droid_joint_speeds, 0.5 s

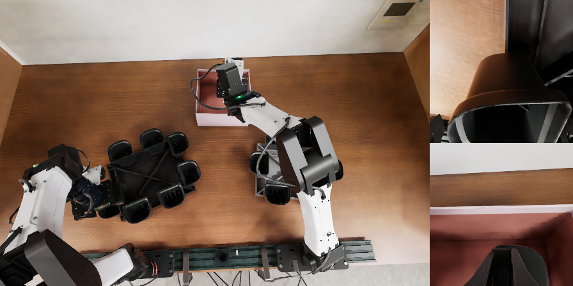R joints 24 134 97 -3 22 18, 584 -55 91, 79 -6 -62, -7 -100 1, 12. L joints 28 85 50 -66 -1 8, 163 339 84, -17 -7 -98, 35 -94 1, 86. Camera 66 22 794, 37 -1 -93, -4 -100 -1

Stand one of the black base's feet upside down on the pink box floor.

[0.00, 0.00, 0.00, 0.00, 0.00, 0.00, 1.00, 0.00, 0.00, 0.00, 0.00, 0.00, 0.00, 0.10]
